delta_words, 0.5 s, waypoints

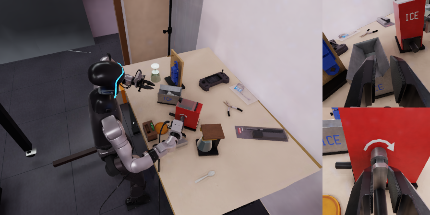R 106 874 618, 37 16 92, 93 0 -37, 18. L -53 834 856, 95 6 -32, -32 26 -91, 19. Camera 965, 0 77 64, 100 0 0

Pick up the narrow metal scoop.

R tipaway 0 open 18 L right 0 tipaway 0 close 1
